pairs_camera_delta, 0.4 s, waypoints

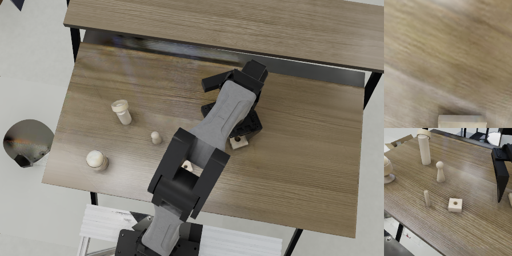R 108 37 969, -3 31 95, 95 -30 13, 74. Camera 969, 0 -26 -97

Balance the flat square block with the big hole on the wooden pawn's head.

position x=+8 y=-1 z=+10 rotation rx=+2.4 ry=+0.8 rz=-1.6
